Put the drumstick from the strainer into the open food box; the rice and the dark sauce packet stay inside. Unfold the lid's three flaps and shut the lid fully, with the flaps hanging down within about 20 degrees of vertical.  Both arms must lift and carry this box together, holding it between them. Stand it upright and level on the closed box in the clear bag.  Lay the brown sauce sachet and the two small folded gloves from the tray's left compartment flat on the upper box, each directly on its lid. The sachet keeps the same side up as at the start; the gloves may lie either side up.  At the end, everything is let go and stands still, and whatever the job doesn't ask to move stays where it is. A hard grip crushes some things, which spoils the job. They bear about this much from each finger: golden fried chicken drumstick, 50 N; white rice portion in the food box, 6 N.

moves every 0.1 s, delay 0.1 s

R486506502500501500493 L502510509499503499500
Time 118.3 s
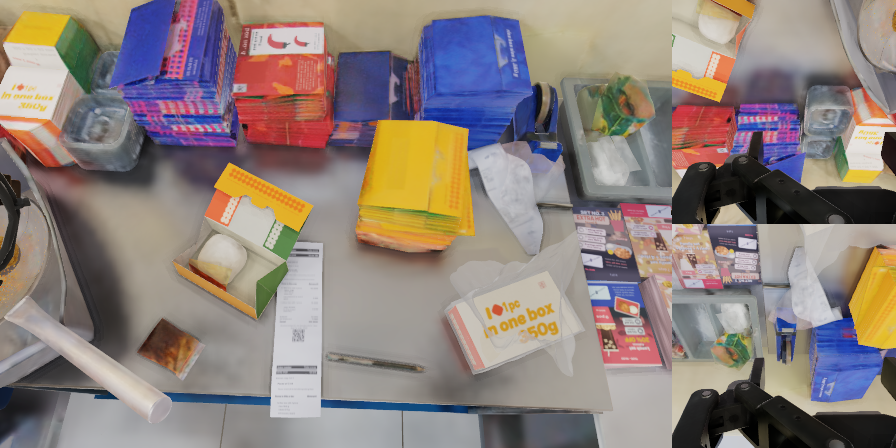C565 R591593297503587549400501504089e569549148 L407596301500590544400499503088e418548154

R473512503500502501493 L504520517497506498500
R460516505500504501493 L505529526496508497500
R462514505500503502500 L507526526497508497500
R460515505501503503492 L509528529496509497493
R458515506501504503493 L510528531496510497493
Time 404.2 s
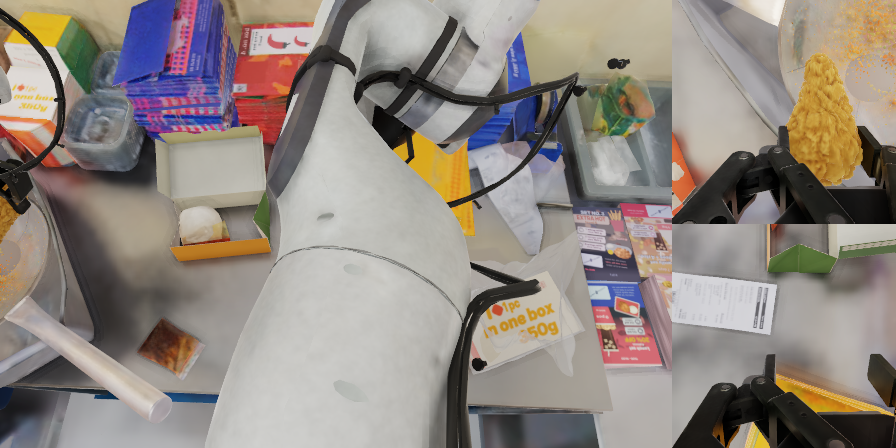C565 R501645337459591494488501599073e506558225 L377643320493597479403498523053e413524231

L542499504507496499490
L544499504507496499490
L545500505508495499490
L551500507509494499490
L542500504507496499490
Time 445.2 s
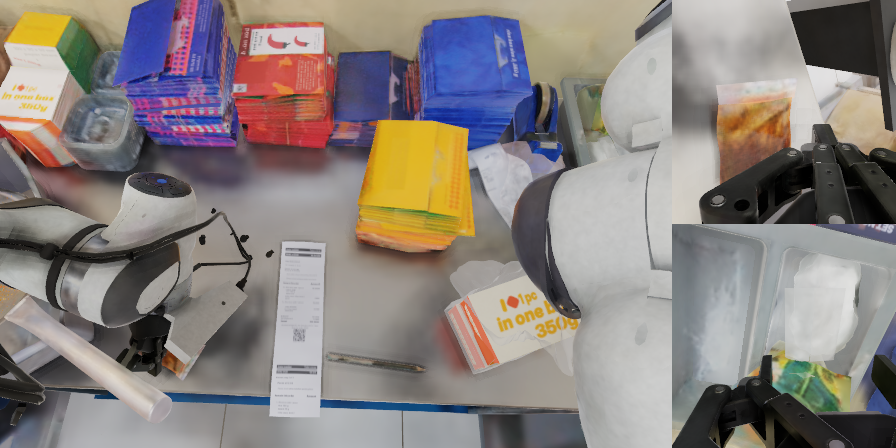C565 R638663369497599517402500482078e556566280 L425680265476583450463445425001e427525235

L492502496
L492502496
L492502496
L492501496
L494501497
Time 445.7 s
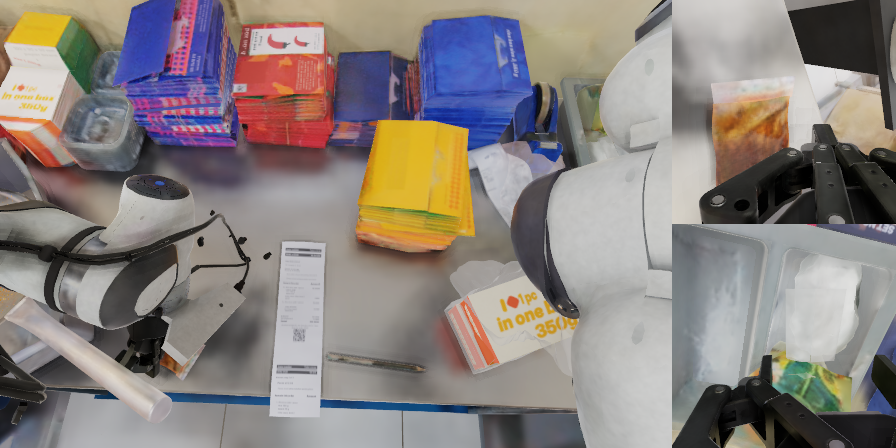C565 R639663369497599517402500482078e556567280 L424680264475583450463444426001e427525235

L497500498
hold
hold
L502499501
L502499501
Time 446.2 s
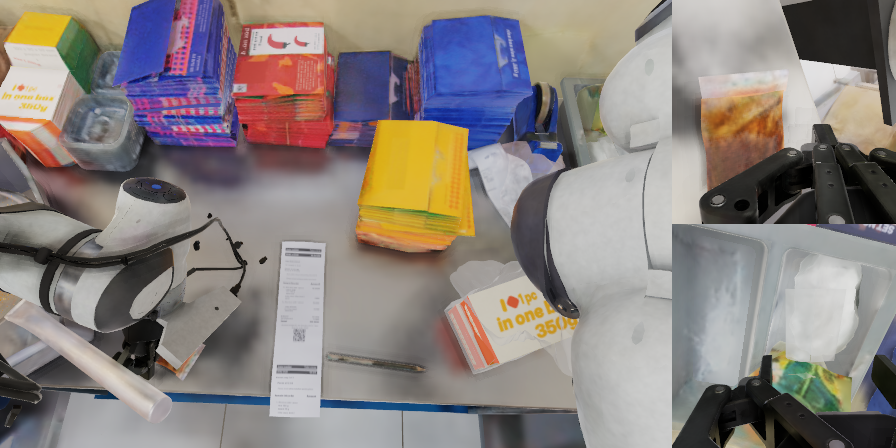C565 R639663369497599517402500482078e556567280 L422681264474583450462444426001e427525235

L502499500
L502499500
L502499500
L502499500
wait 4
L502504500
L503509500
L504512499
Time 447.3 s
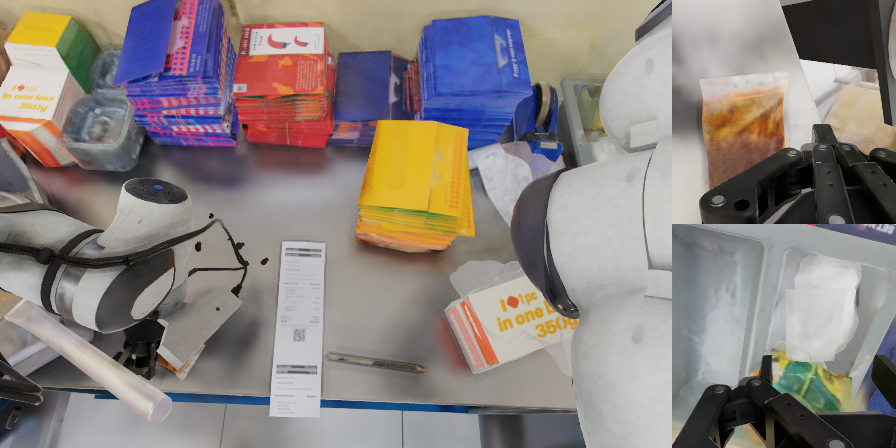C565 R639663369497599517402500482078e556567280 L423681264474583451462444426001e427525235

L503515498
L502517497
L501517497
L501514497
L501511497
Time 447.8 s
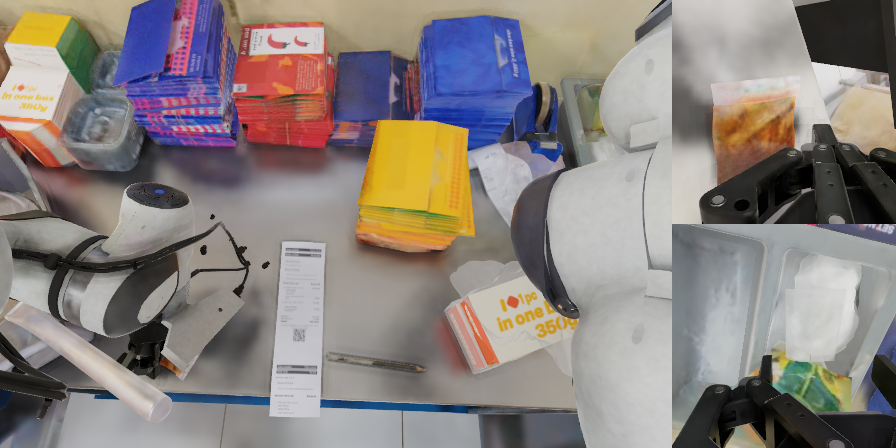C565 R639663369497599517402500482078e556567280 L423684264475584452462446425001e430526237

L504508502
L507507507
L509506512
L509506516
L510506521500500500500
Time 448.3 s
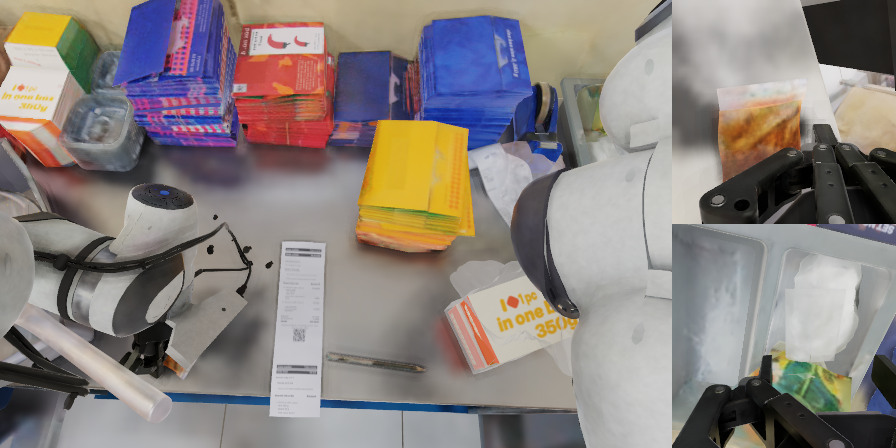C565 R639663369497599517402500482078e556567280 L425685265475584452462446425001e433526238

L511506524501500499500
L513506528502500498500
L514506530503500498500
L515507532504500498500
L516508533504500497500
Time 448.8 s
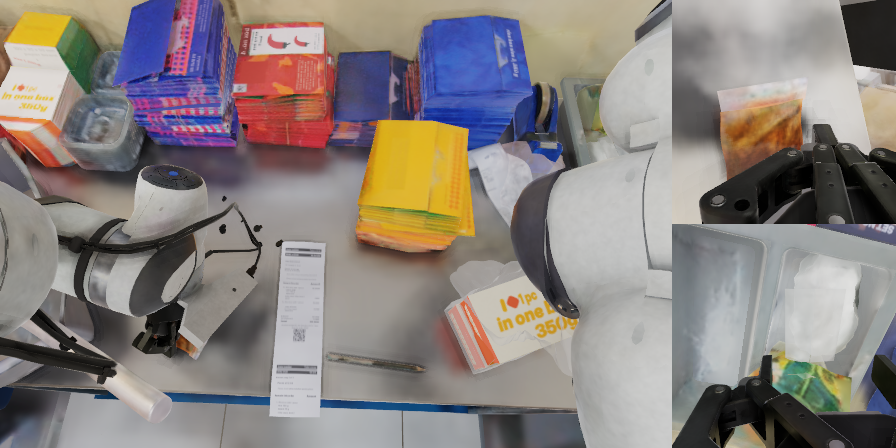C565 R639663369497599517402500482078e556567280 L429684274477587456461450423001e436527239

L516508533504500497500
L515509533504500497500
L514509532504500497500
L512510529504500498500
L510510525503500498500
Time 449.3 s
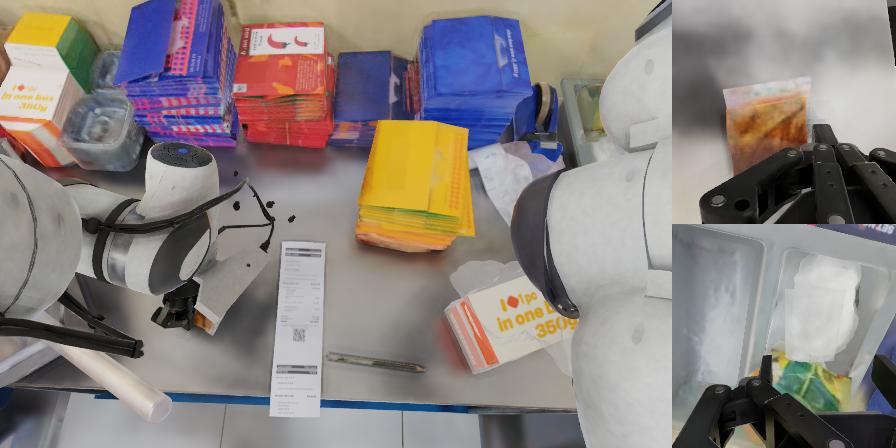C565 R639663369497599517402500482078e556567280 L435684285480590462459457419001e438528241

L506510517
L505510514
L505510513500500498500
L505510513
L505510513501500498500
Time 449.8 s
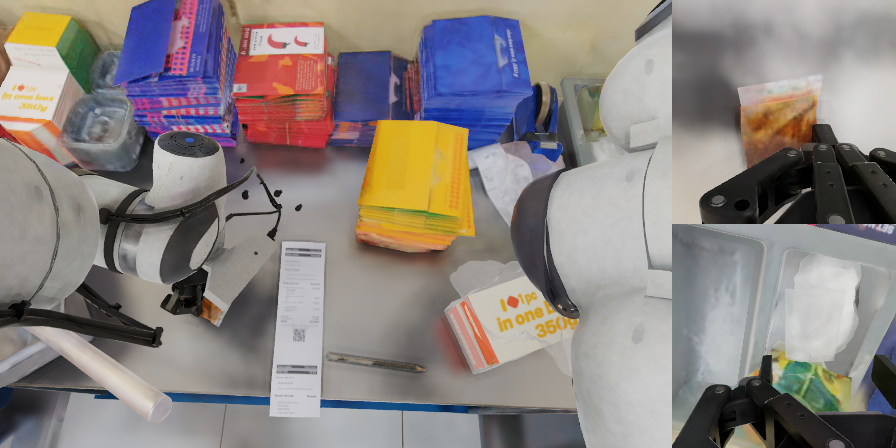C565 R639663369497599517402500482078e556567280 L438684290481592465458461418001e440529242

L505511513
L505510513501500498500
L505510511
L503510508
L502510505
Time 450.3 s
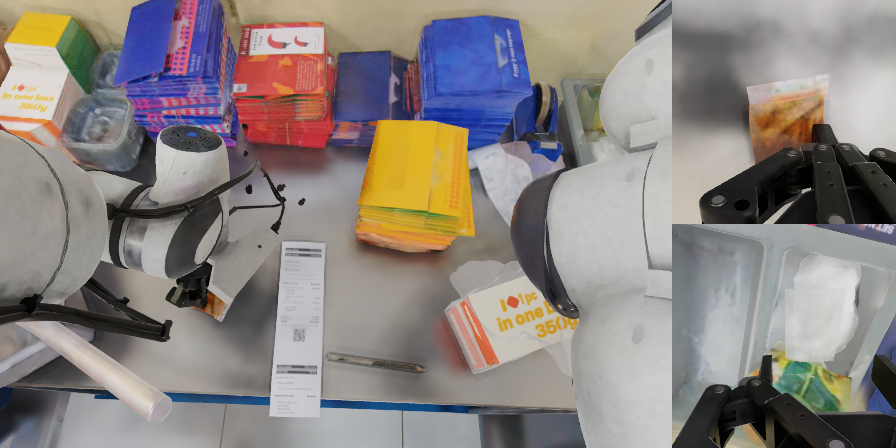C565 R639663369497599517402500482078e556567280 L439684293482593468458463417001e441530242

L501510504
L501510504
L501510504
L500510503
L500509502
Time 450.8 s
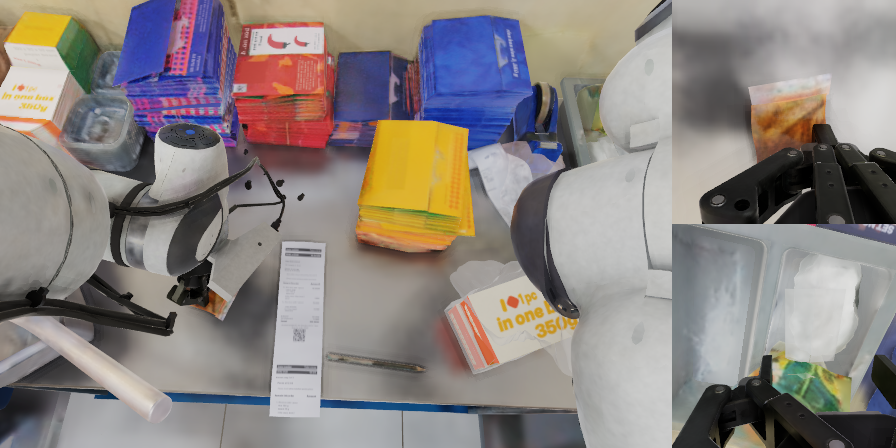C565 R639663369497599517402500482078e556567280 L440684294484593468457464417000e441530243

L500509501
L500509501
L500509501
L502508507
L505507512
L507506517
L508506519
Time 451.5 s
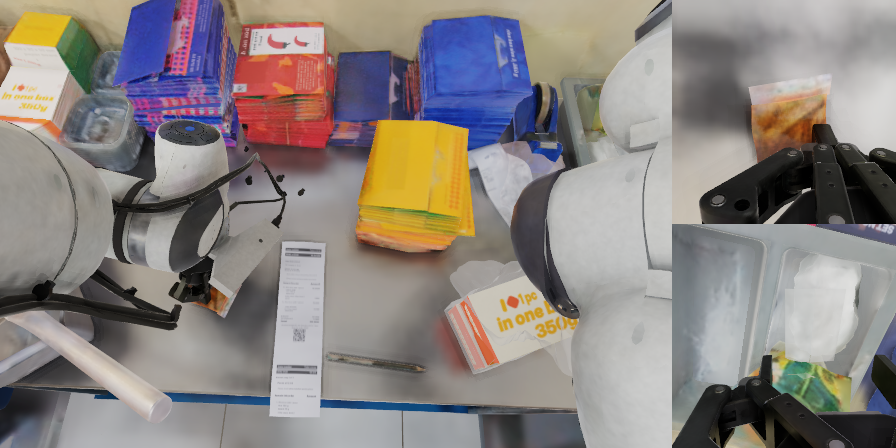C565 R639663369497599517402500482078e556567280 L441684296484593468457464417000e442530244

L505506514
L503506508
L500497503
L500486500
L500480499500499500514
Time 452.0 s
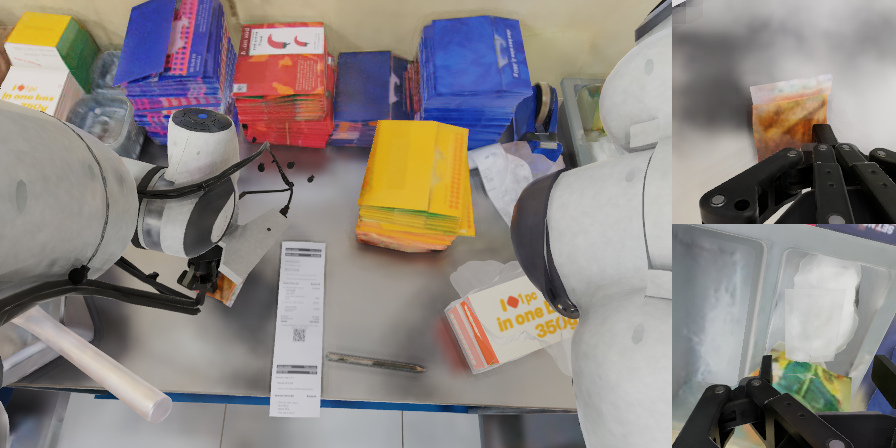C565 R639663369497599517402500482078e556567280 L443684300483593468457464417000e444532245

L499475499501499499506
L500471499507497497531
L501469499513496494519
L503471496518495492540
L506474492520494490536
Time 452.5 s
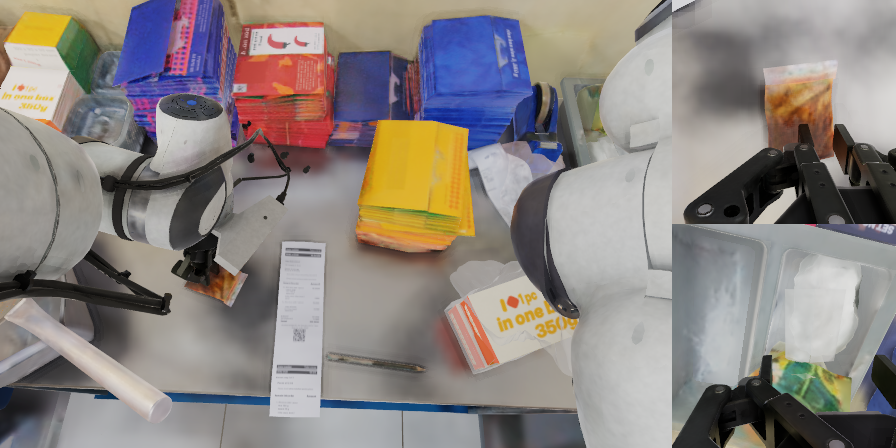C565 R639664369497599517402500482078e556567280 L442679305485596476458472414028e439529242

L509478489521494488540
L511480489521494487537
L510485488514496490525
L507489487508497493511
L504492489503498495500
